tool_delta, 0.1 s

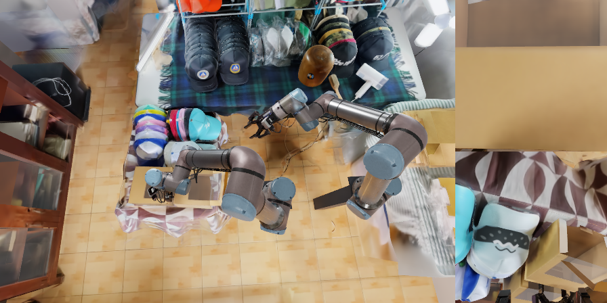R 103 1171 483, -72 61 -33, 41 -1 -91, 57. L -304 1360 225, 7 100 -1, -5 0 -100, 87. Camera 1456, 0 95 31, 100 0 0

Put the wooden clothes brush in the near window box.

R557454401524504520499 L500500500500500500501
